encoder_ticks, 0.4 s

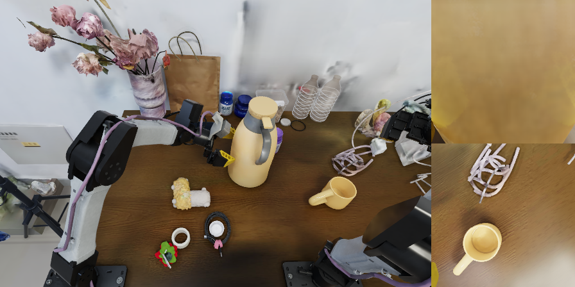R joints -43 76 97 -83 -5 -9, 213 -486 303, 40 -24 -88, -53 -85 0, 94. L joints -32 127 86 2 64 36, 359 -89 117, -18 -94 -28, -98 19 0, 94. Camera -120 -1 698, 65 -4 -76, -3 -100 3
1561,2916,3146,1105,1988,1940,94,1683,3495,3022,2074,2773,2456,94

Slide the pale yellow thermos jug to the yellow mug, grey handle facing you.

1561,2916,3146,1105,1988,1940,94,1598,3549,3081,2157,2723,2353,94
